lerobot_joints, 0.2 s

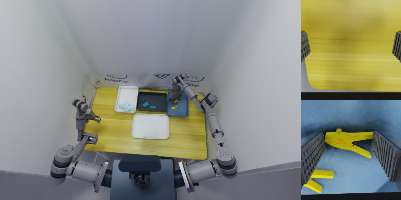R joints -23 81 52 -35 46 88 -8, 611 -258 22, 4 -15 -99, 56 -81 14, 52. L joints 42 93 -99 -107 -23 150 -28, 376 422 117, -2 -2 -100, -4 -100 2, 81. Camera -81 -48 1289, 49 2 -87, 0 -100 -2
{"right_j1.pos": -23.0, "right_j2.pos": 81.2, "right_j3.pos": 52.3, "right_j4.pos": -34.5, "right_j5.pos": 45.9, "right_j6.pos": 87.7, "right_j7.pos": -8.0, "right_grip.pos": 65, "left_j1.pos": 42.4, "left_j2.pos": 93.0, "left_j3.pos": -98.5, "left_j4.pos": -107.3, "left_j5.pos": -23.0, "left_j6.pos": 149.8, "left_j7.pos": -28.0, "left_grip.pos": 100}

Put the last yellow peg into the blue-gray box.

{"right_j1.pos": -22.5, "right_j2.pos": 80.4, "right_j3.pos": 52.4, "right_j4.pos": -36.3, "right_j5.pos": 46.3, "right_j6.pos": 89.6, "right_j7.pos": -7.3, "right_grip.pos": 89, "left_j1.pos": 42.4, "left_j2.pos": 93.0, "left_j3.pos": -98.5, "left_j4.pos": -107.3, "left_j5.pos": -23.0, "left_j6.pos": 149.8, "left_j7.pos": -28.0, "left_grip.pos": 100}
